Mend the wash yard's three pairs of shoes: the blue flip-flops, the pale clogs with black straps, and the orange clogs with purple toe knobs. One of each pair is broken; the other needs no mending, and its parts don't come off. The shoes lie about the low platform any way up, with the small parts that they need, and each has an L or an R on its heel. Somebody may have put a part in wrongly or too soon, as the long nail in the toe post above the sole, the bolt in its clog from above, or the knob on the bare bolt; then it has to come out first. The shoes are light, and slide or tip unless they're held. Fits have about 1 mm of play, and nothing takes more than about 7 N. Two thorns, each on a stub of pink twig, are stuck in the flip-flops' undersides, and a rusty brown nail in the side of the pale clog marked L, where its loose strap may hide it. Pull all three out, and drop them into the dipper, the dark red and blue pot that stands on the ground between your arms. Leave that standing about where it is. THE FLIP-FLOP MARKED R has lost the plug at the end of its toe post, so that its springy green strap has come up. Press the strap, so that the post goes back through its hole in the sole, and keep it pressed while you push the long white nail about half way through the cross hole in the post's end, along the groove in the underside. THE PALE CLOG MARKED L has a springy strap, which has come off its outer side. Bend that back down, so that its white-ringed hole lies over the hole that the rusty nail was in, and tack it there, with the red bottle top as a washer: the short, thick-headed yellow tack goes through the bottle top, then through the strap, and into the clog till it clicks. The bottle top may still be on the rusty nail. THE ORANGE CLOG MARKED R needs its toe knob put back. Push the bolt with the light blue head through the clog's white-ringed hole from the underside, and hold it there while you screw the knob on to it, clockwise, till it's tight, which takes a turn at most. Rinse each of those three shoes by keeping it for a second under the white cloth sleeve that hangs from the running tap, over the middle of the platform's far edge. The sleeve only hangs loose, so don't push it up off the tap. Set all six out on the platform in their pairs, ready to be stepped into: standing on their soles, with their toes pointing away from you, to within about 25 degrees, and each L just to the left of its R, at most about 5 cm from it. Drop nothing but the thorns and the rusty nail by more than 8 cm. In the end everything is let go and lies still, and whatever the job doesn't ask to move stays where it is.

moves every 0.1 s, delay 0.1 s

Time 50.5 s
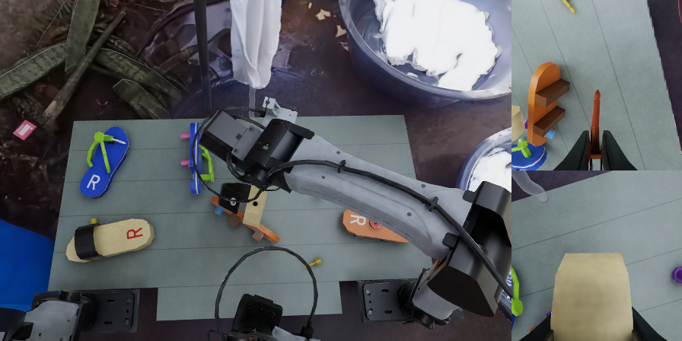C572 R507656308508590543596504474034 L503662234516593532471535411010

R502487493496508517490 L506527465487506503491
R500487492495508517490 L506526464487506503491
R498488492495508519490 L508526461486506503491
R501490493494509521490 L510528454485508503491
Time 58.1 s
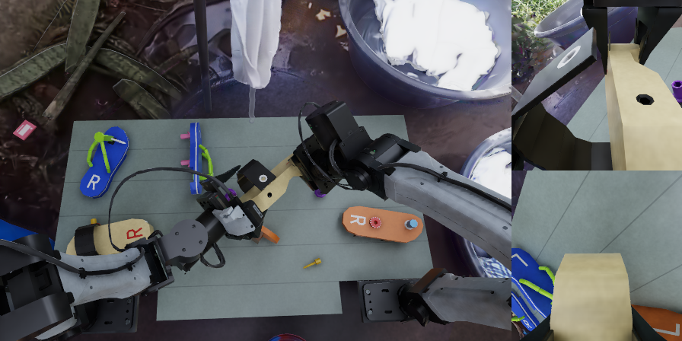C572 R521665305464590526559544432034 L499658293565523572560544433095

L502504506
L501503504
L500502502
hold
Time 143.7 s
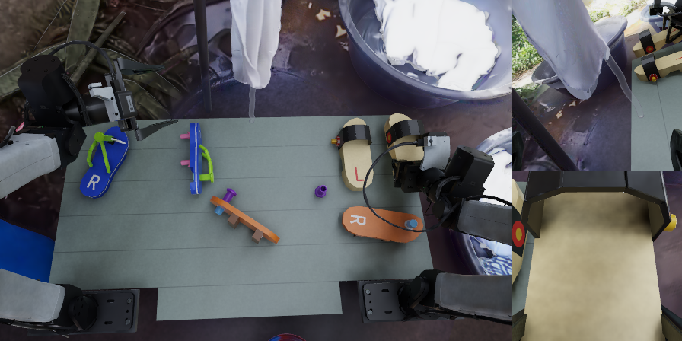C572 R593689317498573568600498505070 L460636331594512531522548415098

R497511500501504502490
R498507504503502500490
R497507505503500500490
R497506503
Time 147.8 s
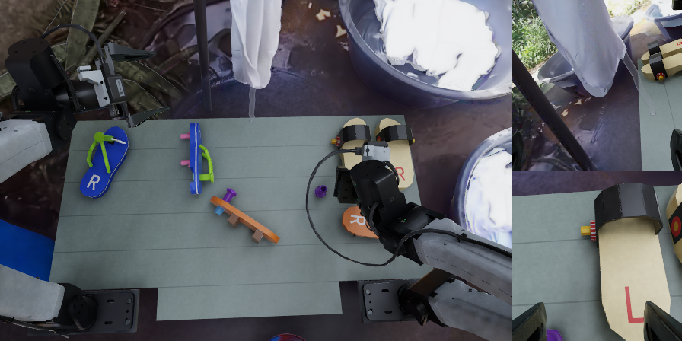C572 R554676308499570571600503499060 L456632336594512531522547415098

R460487505503502501500
R472487506504503501500
R472487506504504501494
R468489505503503500494
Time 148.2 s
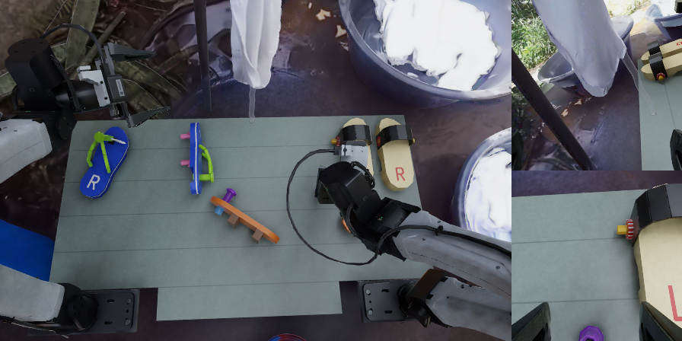C572 R543675308497571571600503501055 L456632336594512531522547415098

R459489505502502500500
R471488506503503501500
R470488505503503501494
R467489504503503500494
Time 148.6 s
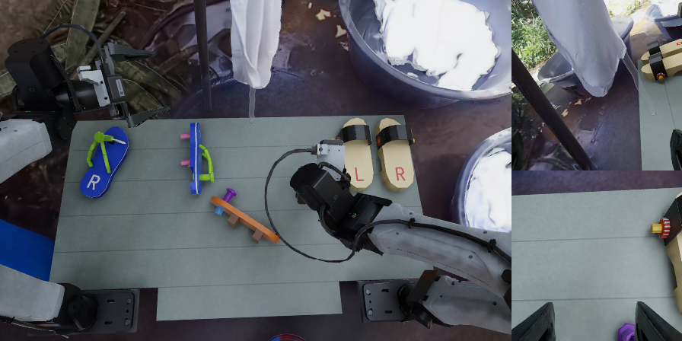C572 R531674307496572570600504502049 L456632336594512531522547415098

R458490503503502500500
R469490504503503500500
R469490504503503500493
R466490504503503500493
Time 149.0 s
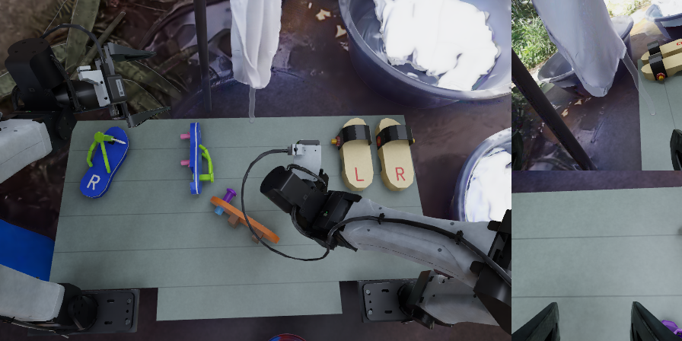C572 R520674306496573568600503503043 L456632336594512531522547415098

R457490503504501500500
R468491504504502501500
R469492503504502500500
R466492503503502499500
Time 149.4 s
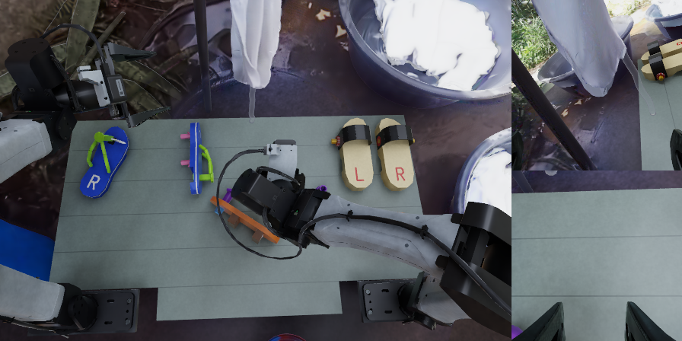C572 R508673306494573568600504504040 L456632336594512531522547415098

R457492502503501500500
R468492503503502500500
R468492503503502500500
R465493503503502499500
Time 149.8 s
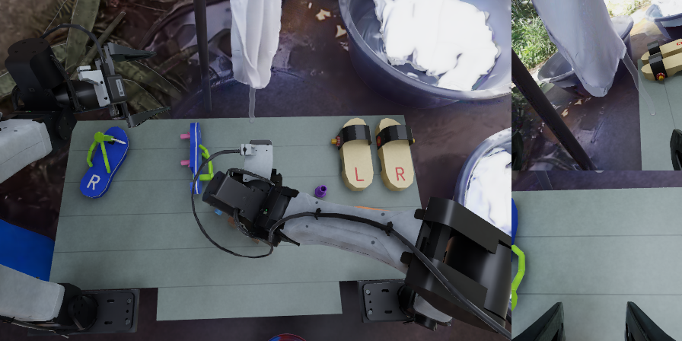C572 R497673305494574567600503505040 L456632336594512531522547415098

R456493502504501500500
R468494501504501500500
R469494502504501500500
R466494502503502499500
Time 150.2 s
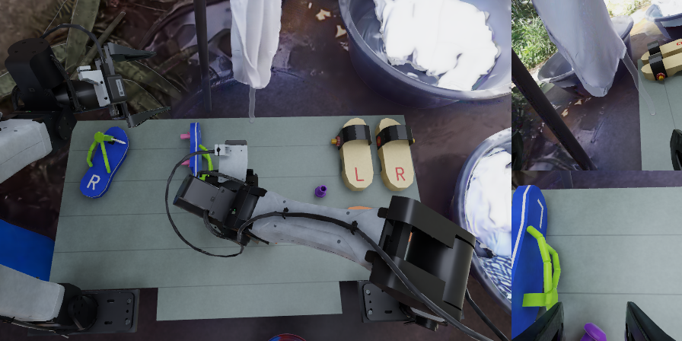C572 R485673305494574567600503506040 L456632336594512531522547415098

R457495502503501499500
R468496501503501500500
R472498502504500500500
R475499503503500498500
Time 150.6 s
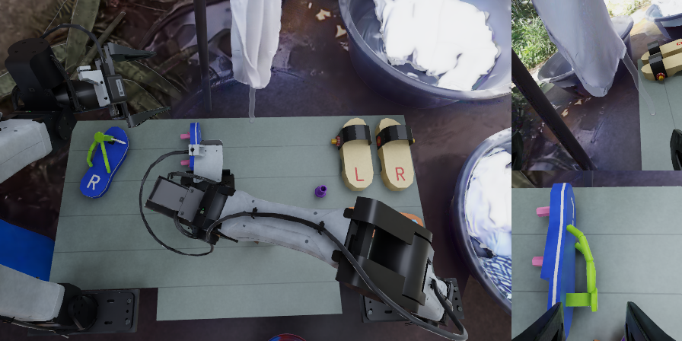C572 R474673304493574566600503507040 L456632336594512531522547415098

R474501504503499498500
R477502502503499498500
R485500502503500498500
R491502503503500497500
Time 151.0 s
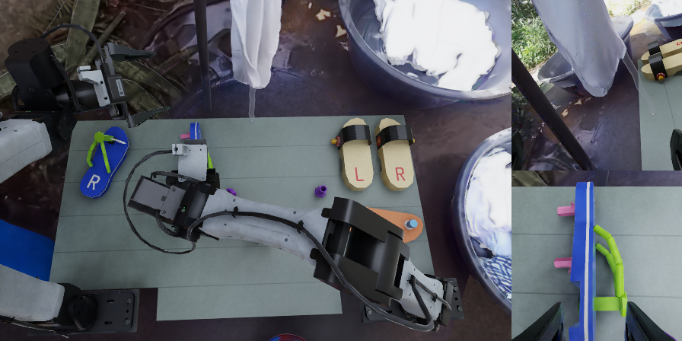C572 R467674305493575566600503508040 L456632336594512531522547415098

R495504504503501497500
R497507505503501497500
R499507505503501497500
R499506506503501497500
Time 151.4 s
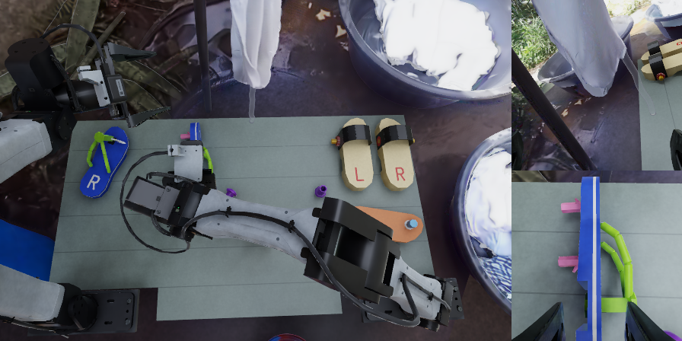C572 R466677305494575566600501508040 L456632336594512531522547415098

R498505507503501498500
R497505507503501498500
R498503507503501498500
R498500507504501499500
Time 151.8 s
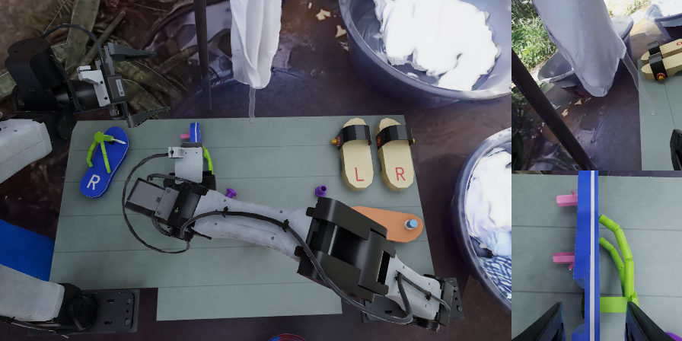C572 R466680305495576565600500508040 L456632336594512531522547415098

R498497507504501499500
R499497507504501499500
R499498507503501498500
R499498507503501498500
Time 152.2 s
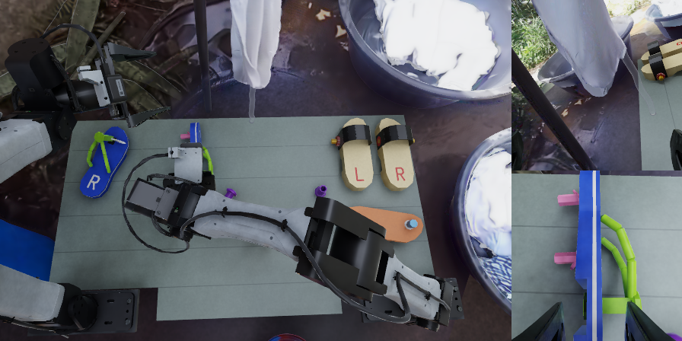C572 R465680305495575566600500508040 L456632336594512531522547415098

R500498506503501498500
R502499504
R502499502
hold
